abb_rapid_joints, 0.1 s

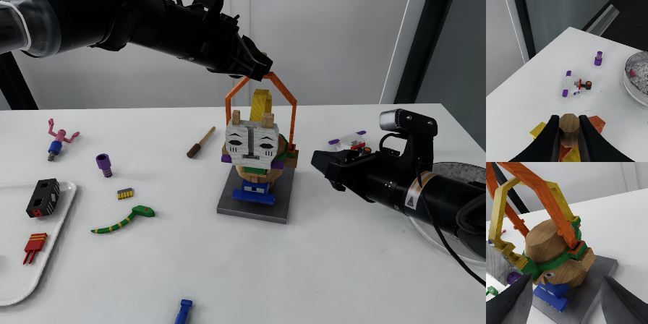R joints 7 94 -30 -37 -49 48, 377 -155 150, 80 53 -29, 37 -81 -46, 50. L joints -25 114 -103 -52 36 62, 472 -45 264, 48 -73 -49, -84 -55 -1, 13. Camera -2 -21 470, 76 1 -65, 0 -100 -1
T_ROB_R: MoveAbsJ [7.2,94.1,-29.5,-37.4,-48.6,48.2], vmax, fine, tool0;
T_ROB_R: g_MoveTo 49.7;
T_ROB_L: MoveAbsJ [-25.1,114.0,-103.2,-51.8,36.4,61.9], vmax, fine, tool0;
T_ROB_L: g_MoveTo 13.4;

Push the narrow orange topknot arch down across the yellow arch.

T_ROB_R: g_MoveTo 49.8;
T_ROB_L: MoveAbsJ [-25.1,114.3,-102.3,-53.1,35.8,63.5], vmax, fine, tool0;
T_ROB_L: g_MoveTo 0.0;
